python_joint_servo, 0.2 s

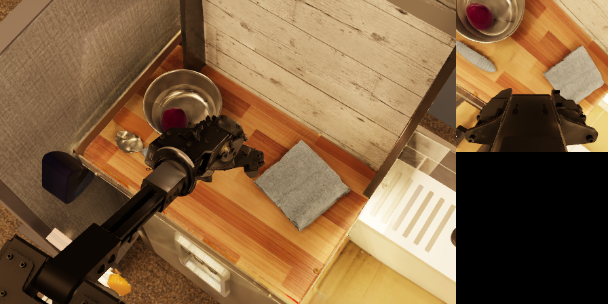R joints 5 -4 38 1 46 -36, 276 14 104, 21 -1 -98, 63 -77 14, 48. Camera 32 -159 856, 32 23 -92, 58 -81 0
arm.servo_j([0.090, -0.075, 0.659, 0.022, 0.798, -0.629])
arm.gripper.move(0.048)

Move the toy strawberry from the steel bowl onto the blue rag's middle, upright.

arm.servo_j([0.194, -0.002, 0.569, -0.040, 0.866, -0.359])
